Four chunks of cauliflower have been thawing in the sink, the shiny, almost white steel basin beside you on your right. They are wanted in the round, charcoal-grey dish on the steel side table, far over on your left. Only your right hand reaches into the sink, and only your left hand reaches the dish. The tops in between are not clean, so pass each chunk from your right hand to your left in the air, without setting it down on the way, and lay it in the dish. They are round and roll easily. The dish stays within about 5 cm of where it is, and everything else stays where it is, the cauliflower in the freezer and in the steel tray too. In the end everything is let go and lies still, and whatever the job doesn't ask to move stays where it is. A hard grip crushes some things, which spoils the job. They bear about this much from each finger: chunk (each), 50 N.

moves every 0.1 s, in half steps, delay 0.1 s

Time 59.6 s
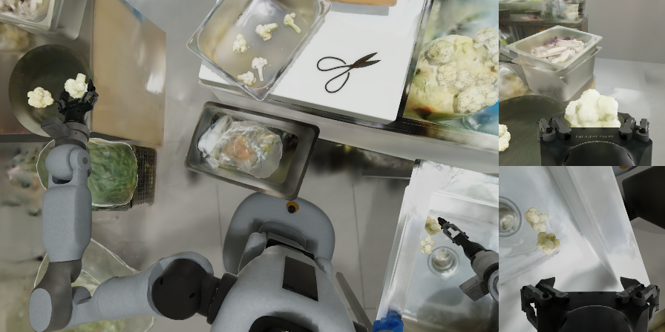C584 R627765207500595530425480563101e620662101 L340732320474548584596501529078e367681167

R519542481495502497500 L450528508496484499490
R527552481494502496500 L439536511496480499490
R534562476492504494500 L429538515496478499490
R522544482494504496500 L449530506497484499490
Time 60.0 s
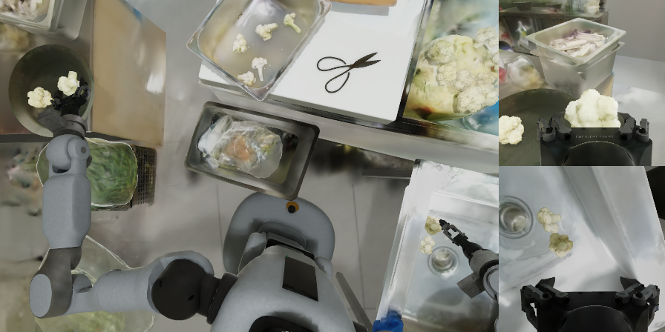C584 R632775203504596526426486565101e622662104 L329737323464550579591501541078e366683175

R518544486494502496500e512510519 L449528506497484499490
R522556484492502496500e520510529 L438536510496480499490
R529564484492504496500 L429538515496478499490
R522544489495502497500 L449528506496484499490
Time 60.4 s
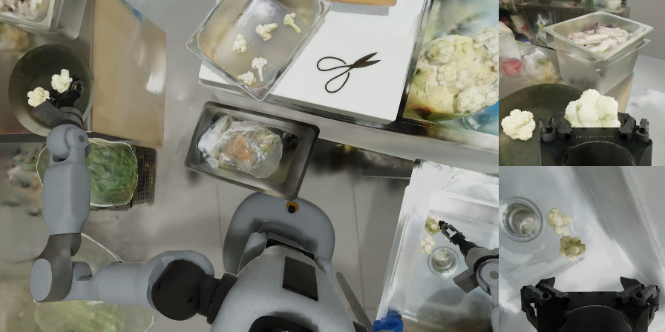C584 R637785201508597522427491567101e626663110 L319743326456552573586500552078e365684183

R518548490493502498500 L447528505496484499490
R519560494492502496500 L439534511496480499490
R517564493491502497500 L432534511496480499490
R512548492493502498500 L446528503496484499490
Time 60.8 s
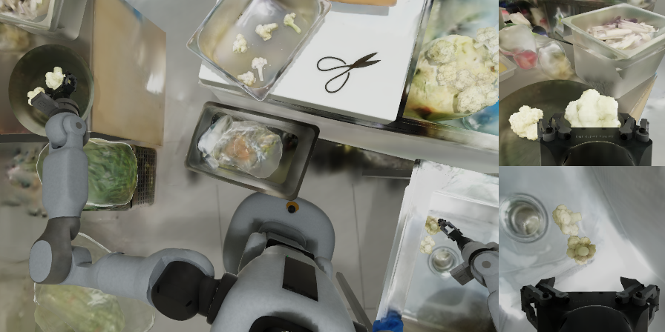C584 R641795200511598518428495569101e632662120 L310748330449554566579500561078e364684193

R510540497496500499500 L453524498496486499490
R504538499496502501500 L461522502497488499490
R503532501496502499500 L463516502498490501490
R503526501e515492552 L466516498498490501490
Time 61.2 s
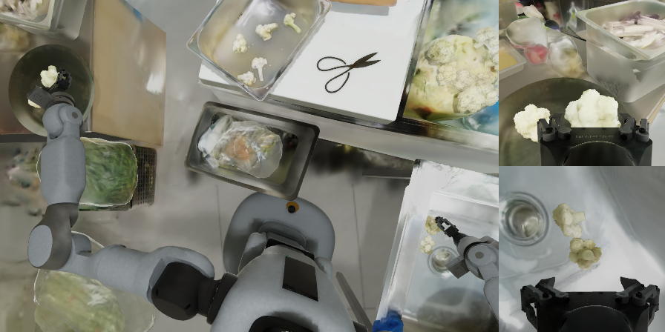C584 R642803201512598515429498570101e636662131 L302752332444556561573499568078e364683201

R502522499496500501500e512490549 L472514497498492501490
R506514500 L478512497498494501490
R505512503 L480510496
R501512497 L482508497499496503490
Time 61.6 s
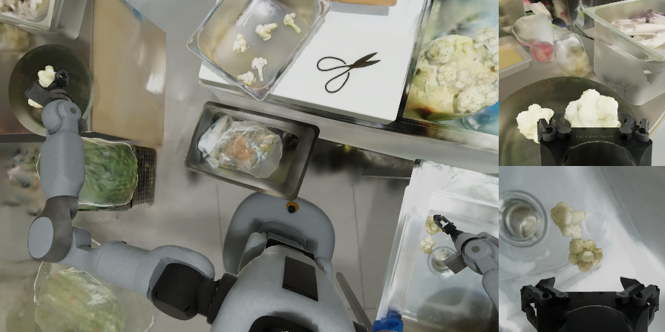C584 R643807202511598513429499570101e638661139 L299755332442557558570499571078e365683205

R501512497497500499500 L484506497499494503490
R501512497e505496530 L486508496
R500512500 L485508499498496501490
R502508499 L486508496
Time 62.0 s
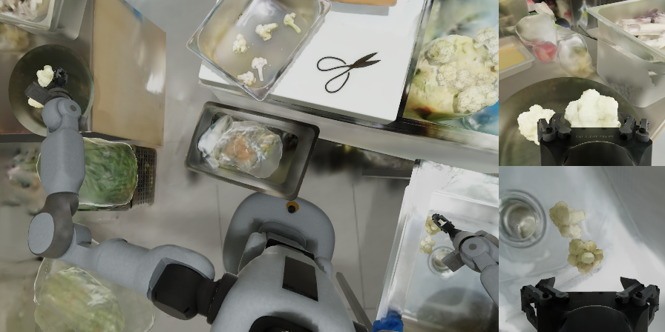C584 R643809202512599512429500570101e638660143 L297756333440557557569500573078e365682207

L490502495
R499502496 L492502494
R499502496 L494502494
R499502496 L494504494
L494504494
L494504496
